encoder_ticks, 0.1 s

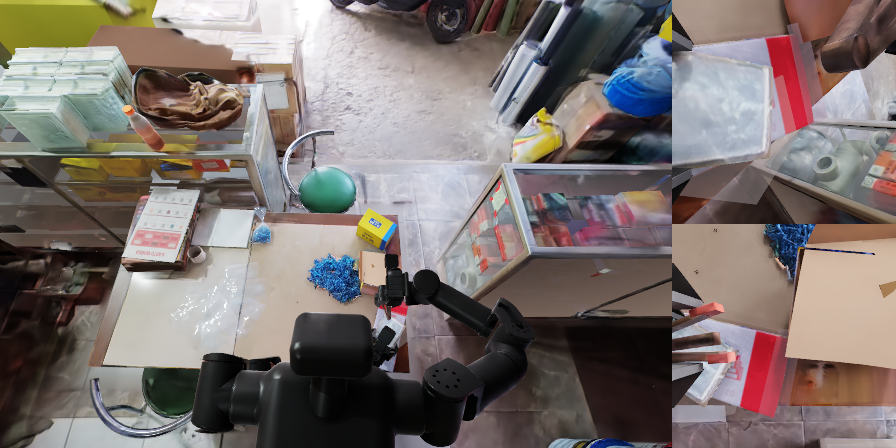R joints -49 -55 74 -111 -144 34 -78, 333 -184 155, 0 0 -100, 0 -100 0, 40. L joints -6 3 -75 -87 38 28 50, 234 -195 32, 60 -37 -71, -52 -85 1, 83. Camera -13 -4 1361, 48 1 -88, 5 -100 2
1488,1422,2892,783,409,2436,1163,40,1977,2079,1196,1062,2481,2364,2618,83

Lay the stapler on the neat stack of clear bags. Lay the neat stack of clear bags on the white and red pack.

1488,1422,2892,783,409,2436,1163,0,1974,2069,1187,1098,2473,2340,2608,104
